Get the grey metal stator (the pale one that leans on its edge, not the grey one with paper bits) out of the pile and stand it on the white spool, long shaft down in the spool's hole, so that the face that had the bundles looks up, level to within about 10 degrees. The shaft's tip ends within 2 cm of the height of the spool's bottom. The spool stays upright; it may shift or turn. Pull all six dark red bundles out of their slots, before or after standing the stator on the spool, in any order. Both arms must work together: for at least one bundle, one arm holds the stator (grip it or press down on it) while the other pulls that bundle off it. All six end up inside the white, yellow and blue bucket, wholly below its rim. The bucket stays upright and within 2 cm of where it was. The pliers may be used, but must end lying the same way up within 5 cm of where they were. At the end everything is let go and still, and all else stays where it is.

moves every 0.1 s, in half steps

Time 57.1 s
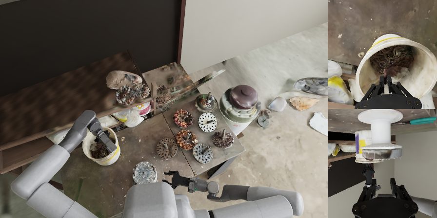C561 R497779300406524526473500404032e620716261 L415770348499600500428500430007e385682276

L471536512
L482544507
L486560507500504498494
L484570503e487546513
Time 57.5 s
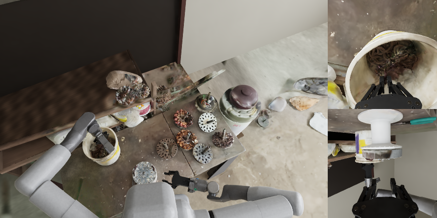C561 R497779300406524526473500404032e620716261 L411780350500600500426500432007e384686278

L488550501e486542507
L498542500500502498494
L502540500
L502538496
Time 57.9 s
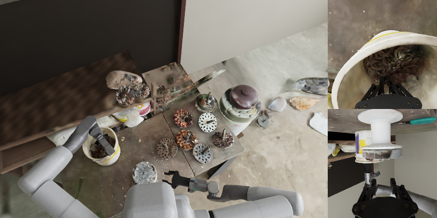C561 R497779300406524526473500404032e620716261 L410789350500600500426500433007e383692280

L500532496498502500494
L500524498e494524504
L500518500e494524502
L502516500
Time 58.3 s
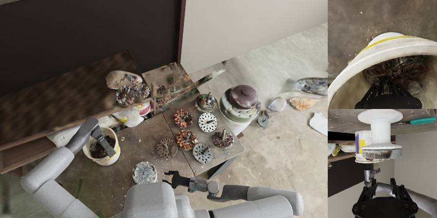C561 R497779300406524526473500404032e620716261 L410793350500600499425499434007e382696281

L500514500
L500514500500502500494
L500516500
L500512500
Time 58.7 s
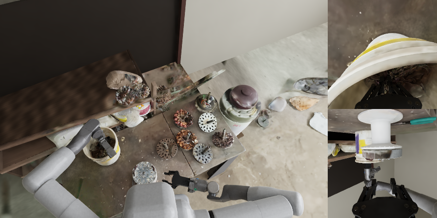C561 R497779300406524526473500404032e620716261 L411797350500600499424500435007e383697281

L500504500
hold
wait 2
L502454500500504500515
L504408498500506500515
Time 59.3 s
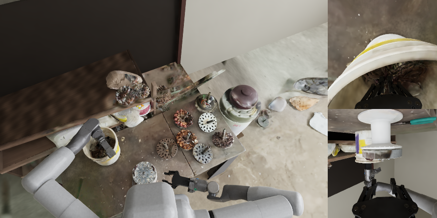C561 R497779300406524526473500404032e620716261 L411792349499600498423498436013e382695280

L522386497504506498512
L537390490504508498500
L560406476502508498500
L572420468502508500500
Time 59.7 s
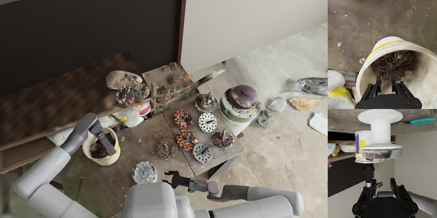C561 R497779300406524526473500404032e620716261 L419772345500600499421500439020e382687276

L574448467502508500500e521448491
L568466468502508500500e526448496
L558476468500506502500
L537484480
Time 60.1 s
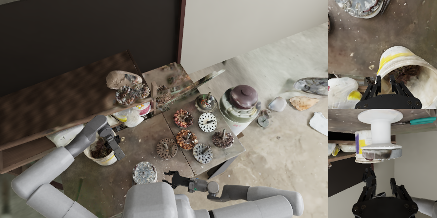C561 R497779300406524526473500404032e620716261 L433765339500600499418500442020e386679275

L541492481502504500500
L554494473500504500500e526470504
L568492466500508500500e534462506
L537494480
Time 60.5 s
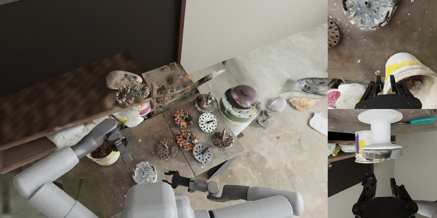C561 R497779300406524526473500404032e620716261 L443764334500600500417500445020e391675277

L539500478
L556502473500504500500
L568504466500508500500
L543502479e528476506
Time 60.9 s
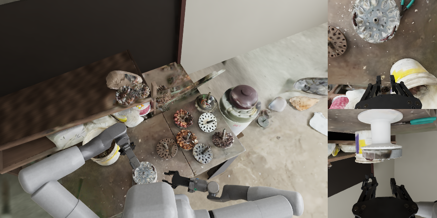C561 R497779300406524526473500404032e620716261 L453765329500600500415500447020e395672279

L542508477500504500500e532476508
L550512473500504502500
L562516466500506500500
L541510479
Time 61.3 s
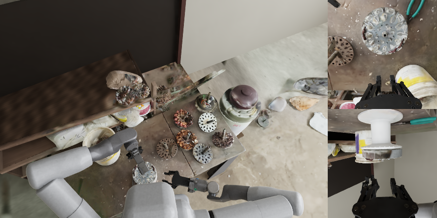C561 R497779300406524526473500404032e620716261 L463767324500600500414500449020e402668281

L540516476500506500500
L552524473e543490521
L562530464498506500500e554490527
L537520478
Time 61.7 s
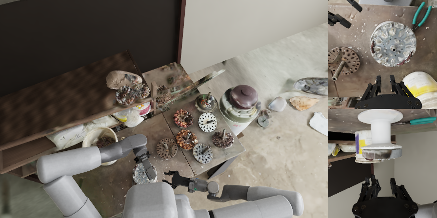C561 R497779300406524526473500404032e620716261 L472771319500600500413500451020e409667285

L533528482500506502500
L541540479
L546546473498506500500
L531532480
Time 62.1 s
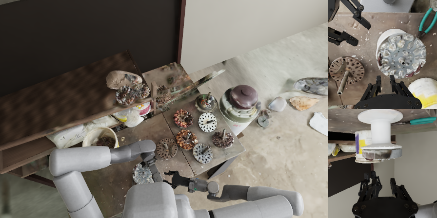C561 R497779300406524526473500404032e620716261 L480778316500600500412500453020e416669290

L517532487
L510534493
L506534494
L504528494500502500500
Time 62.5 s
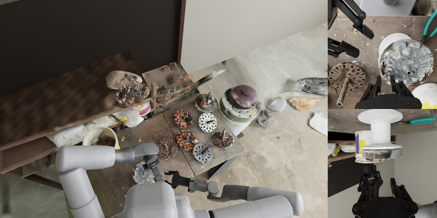C561 R497779300406524526473500404032e620716261 L482784314500600500411500454020e419672293

L504522496
L502518496
L502518496e499520514
L502516496e497520514
